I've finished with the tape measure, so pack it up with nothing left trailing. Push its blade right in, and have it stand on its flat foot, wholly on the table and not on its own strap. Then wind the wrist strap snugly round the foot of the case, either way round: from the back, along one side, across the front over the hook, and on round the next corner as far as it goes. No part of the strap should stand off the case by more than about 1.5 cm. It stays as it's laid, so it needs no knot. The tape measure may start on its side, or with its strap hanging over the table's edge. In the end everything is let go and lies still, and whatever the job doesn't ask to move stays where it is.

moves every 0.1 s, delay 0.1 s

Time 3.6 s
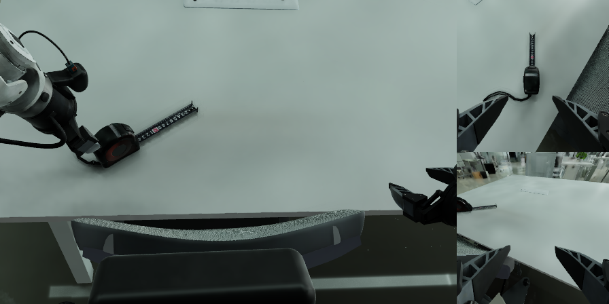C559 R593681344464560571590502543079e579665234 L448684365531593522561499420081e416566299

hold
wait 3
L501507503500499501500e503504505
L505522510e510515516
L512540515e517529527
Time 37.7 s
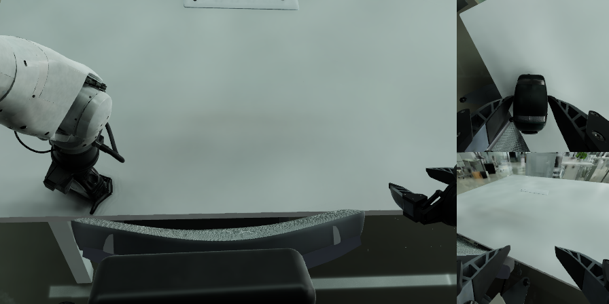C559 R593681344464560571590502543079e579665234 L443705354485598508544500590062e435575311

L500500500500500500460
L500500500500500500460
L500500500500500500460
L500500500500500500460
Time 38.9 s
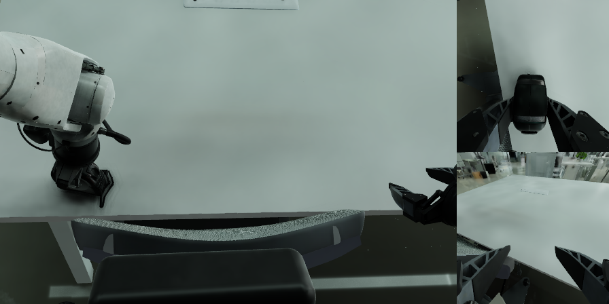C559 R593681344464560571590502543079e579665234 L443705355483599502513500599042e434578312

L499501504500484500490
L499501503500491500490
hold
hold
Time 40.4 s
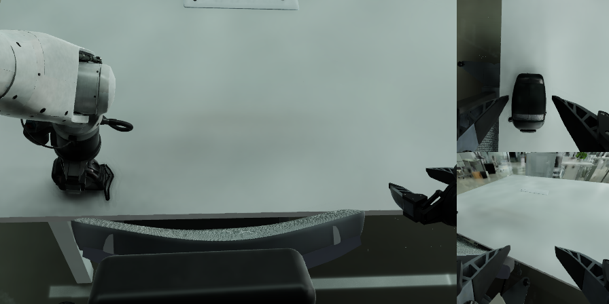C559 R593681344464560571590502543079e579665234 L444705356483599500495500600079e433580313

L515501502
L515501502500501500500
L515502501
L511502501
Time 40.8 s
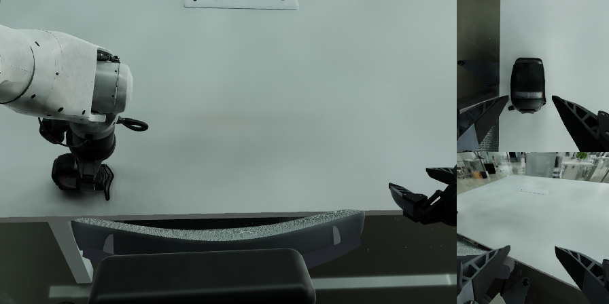C559 R593681344464560571590502543079e579665234 L450705357483598499497500600079e437581314

L510503501
L510503501
L512504500
L510504500
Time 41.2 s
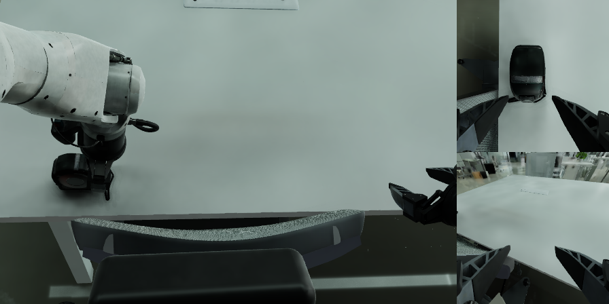C559 R593681344464560571590502543079e579665234 L454706357483598500497500600079e439582314

L509504500
L508503501e511501502
L506503501e511500502
L502503501
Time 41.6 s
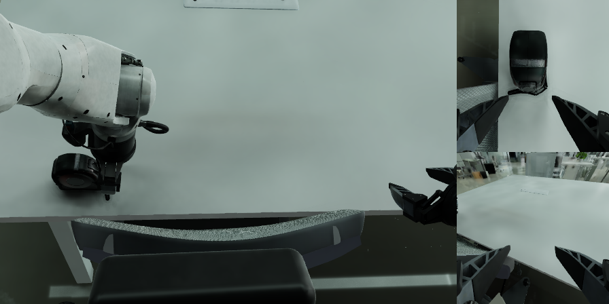C559 R593681344464560571590502543079e579665234 L458707357483599499497500600079e442583315

L501504501
L502506500
L503506500
L503505500
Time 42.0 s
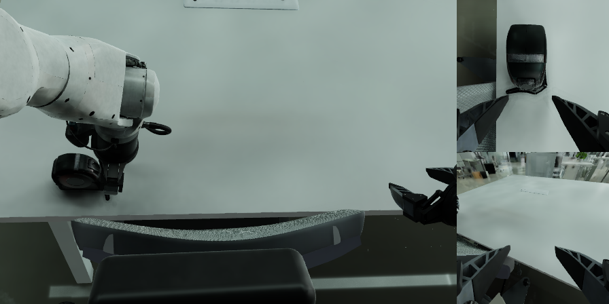C559 R593681344464560571590502543079e579665234 L459708357483599500497500600079e444584316

L503505499
L503505499
L503503499
L502503500e508500501
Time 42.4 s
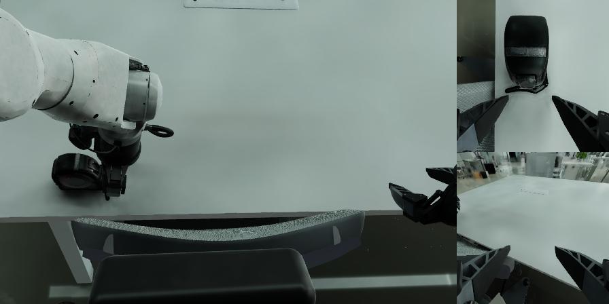C559 R593681344464560571590502543079e579665234 L460710357483599499497500600079e445585316

L501505500e509501501
L497505501
L497505501
L499506500
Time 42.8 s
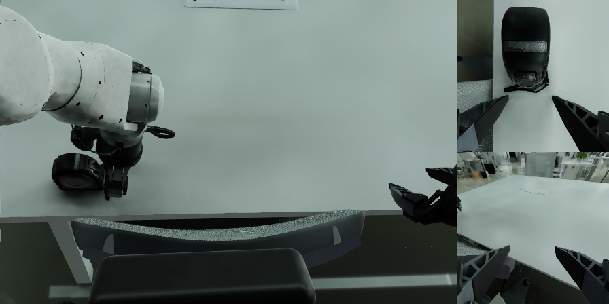C559 R593681344464560571590502543079e579665234 L460711357483599500497500600079e447585316

L499506499
L499505499
L499503499
L499502500
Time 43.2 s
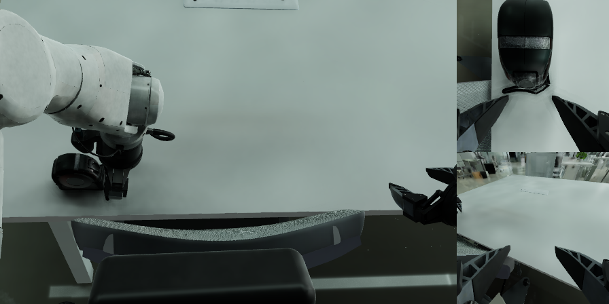C559 R593681344464560571590502543079e579665234 L460713357483599499497500600079e447587317

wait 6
L497500500
L494500501
L492500501
L494500500500499500500
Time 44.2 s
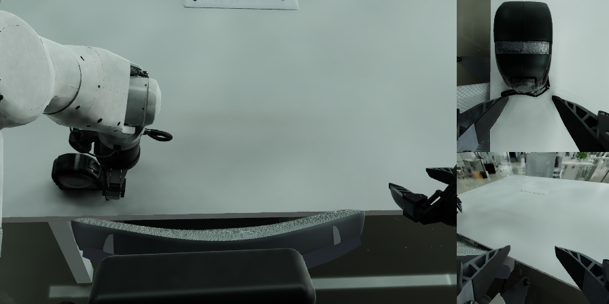C559 R593681344464560571590502543079e579665234 L459713357483599499497500600079e446587317

L494500500
L494500500500501500500
L494500499500502500500e504496499
L495499499500502500500e505495499
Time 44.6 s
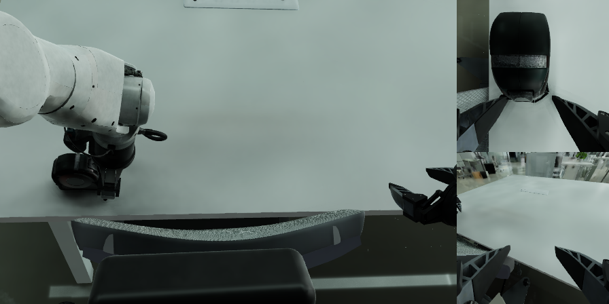C559 R593681344464560571590502543079e579665234 L457714358483599499498500600079e445587317

L496498500
L496498500500502501500
L496499500500504500500
L495499500500504500500
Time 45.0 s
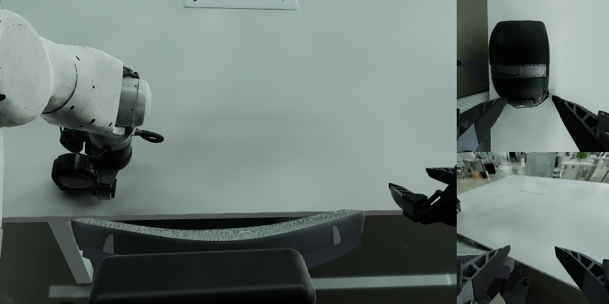C559 R593681344464560571590502543079e579665234 L455714357483599500501500600079e447586316

L494499500500503500500
L494499499500503500500
L494499499500503501500
L495499499500503501500
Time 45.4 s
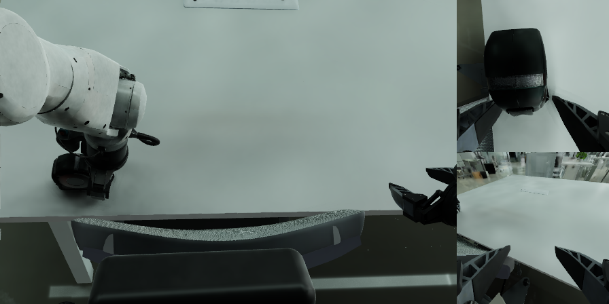C559 R593681344464560571590502543079e579665234 L454714357483599501506500600079e446585316

L496498499501502500494
L497498499501502500494
L497499499500501500488e505497499
L498499500500500500491e505498500
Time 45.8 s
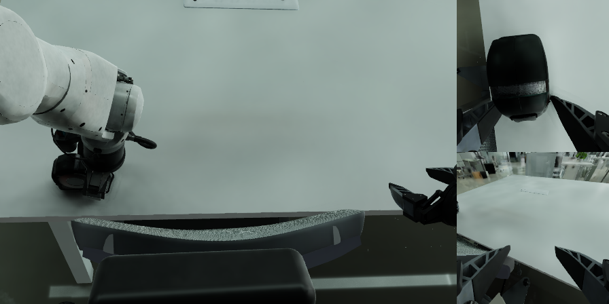C559 R593681344464560571590502543079e579665234 L452714356483599501510500600073e446584316

L498498501500500501495
L499499501
hold
hold
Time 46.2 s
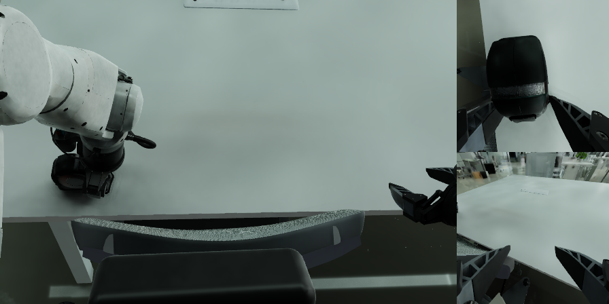C559 R593681344464560571590502543079e579665234 L452713356483598501510500600067e447584316

hold
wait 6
L500500500500500500514
L500500500500500500514
L500500499500500500508
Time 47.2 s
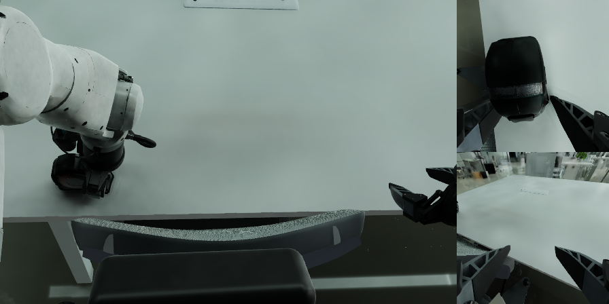C559 R593681344464560571590502543079e579665234 L452713357482598501509500600075e447584316

hold
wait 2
L503477500
L506454500
L510441505
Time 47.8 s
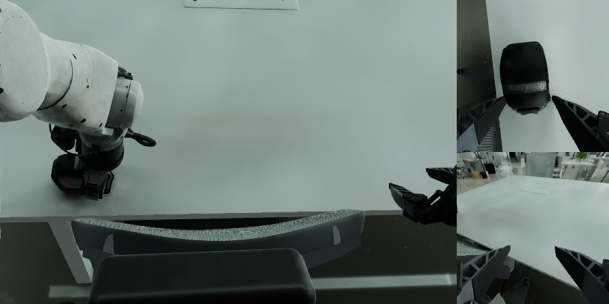C559 R593681344464560571590502543079e579665234 L452708356482598500509501600079e447580314

L513442504
L515443504
L516445503
L514455503
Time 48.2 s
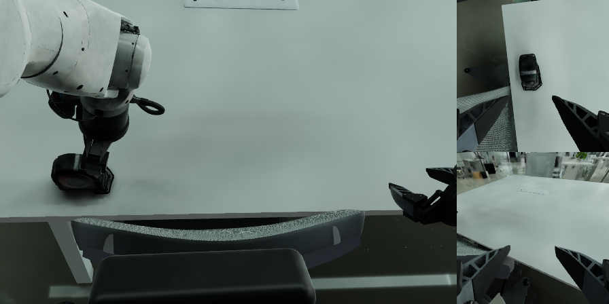C559 R593681344464560571590502543079e579665234 L457685356482598500509501600079e448564307

L512465503
L507482502
L503494502
hold
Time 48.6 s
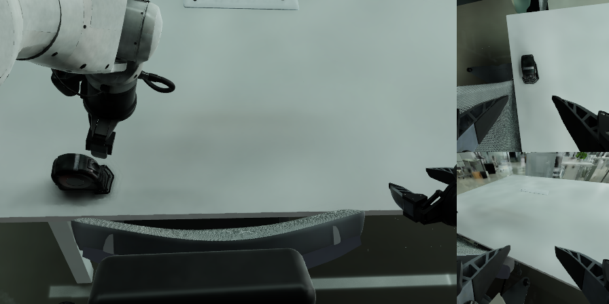C559 R593681344464560571590502543079e579665234 L461674357482598501509500600079e450557302

hold
hold
hold
hold
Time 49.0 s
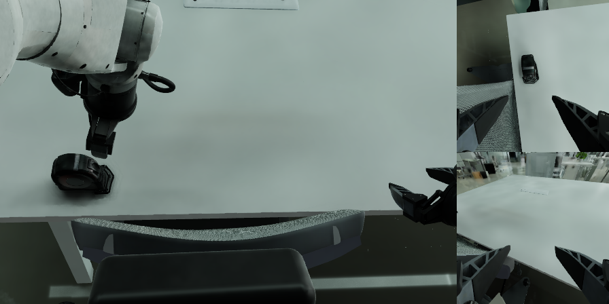C559 R593681344464560571590502543079e579665234 L461674357482598501509500600079e450557302

hold
hold
hold
hold
